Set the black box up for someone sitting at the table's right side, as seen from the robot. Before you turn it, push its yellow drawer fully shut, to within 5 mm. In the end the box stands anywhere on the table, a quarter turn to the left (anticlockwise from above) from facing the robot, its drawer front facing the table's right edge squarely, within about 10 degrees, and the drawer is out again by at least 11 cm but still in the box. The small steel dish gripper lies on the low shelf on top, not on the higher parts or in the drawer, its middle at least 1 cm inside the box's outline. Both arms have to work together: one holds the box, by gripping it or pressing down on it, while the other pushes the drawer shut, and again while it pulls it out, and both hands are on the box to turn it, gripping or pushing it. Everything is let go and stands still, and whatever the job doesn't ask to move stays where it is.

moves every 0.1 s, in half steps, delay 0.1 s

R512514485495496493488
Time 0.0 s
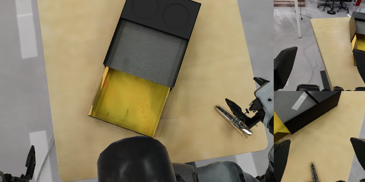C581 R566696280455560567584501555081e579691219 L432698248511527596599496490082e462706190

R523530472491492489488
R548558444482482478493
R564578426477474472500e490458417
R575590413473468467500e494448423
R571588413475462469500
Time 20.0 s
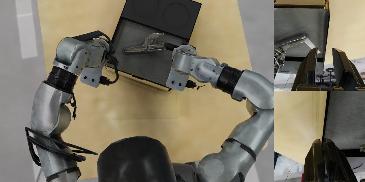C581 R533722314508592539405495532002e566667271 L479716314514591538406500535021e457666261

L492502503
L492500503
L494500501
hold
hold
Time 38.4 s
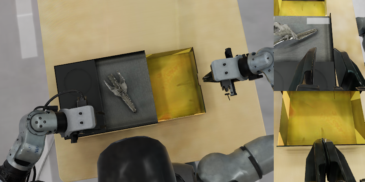C581 R547716293432573492486497599000e579658257 L482707259574567509513499401025e429683216

done
